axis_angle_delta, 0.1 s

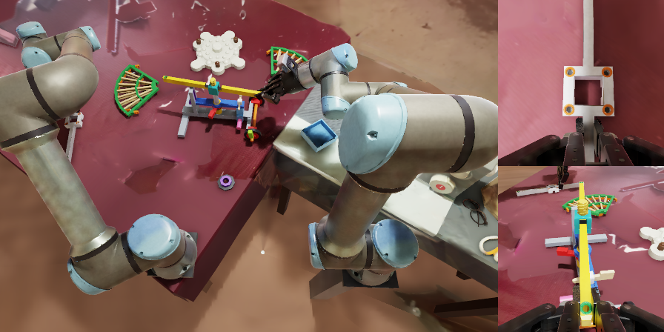R 497 36 184, 16 74 -65, 98 -21 0, 13. L 537 761 32, -26 -3 -96, -17 99 1, 13. Camera -198 44 975, 47 3 -88, 3 -100 -1

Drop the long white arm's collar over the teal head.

right rotation: -0.09 0.58 0.81 0.1; gripper: 0.0
left position: 0.1 0.0 1.4; rotation: -0.03 -0.99 0.12 0.2; gripper: 0.0
